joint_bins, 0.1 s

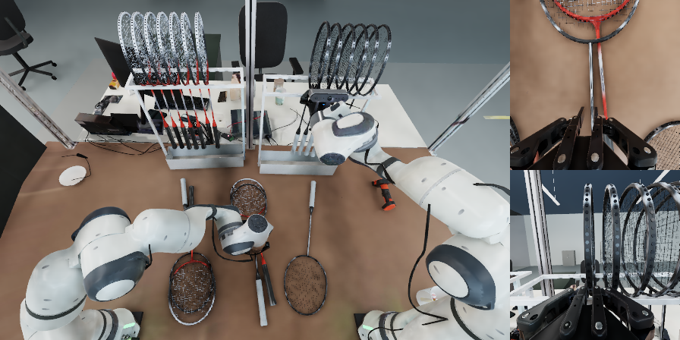R joints 28 11 -5 -92 -117 153 121, 762 -231 607, 100 0 1, 0 -100 0, 10. L joints -49 36 -14 -110 14 142 -78, 302 -16 36, 0 1 -100, 13 -99 -1, 24. Camera 6 8 1116, 58 -2 -81, 1 -100 3

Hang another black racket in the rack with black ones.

128 128 128 128 128 128 128 0 128 128 128 128 128 128 128 69
